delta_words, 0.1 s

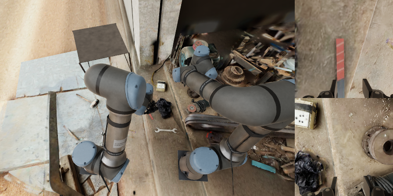R 300 883 624, 0 100 0, 100 0 7, 45. L 12 1082 511, 0 100 -1, -89 0 -45, 44. Camera 1073, 1 87 50, 100 -2 0

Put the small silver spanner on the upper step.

R right 0 close 1 L left 4 up 3 tipaway 0 open 1
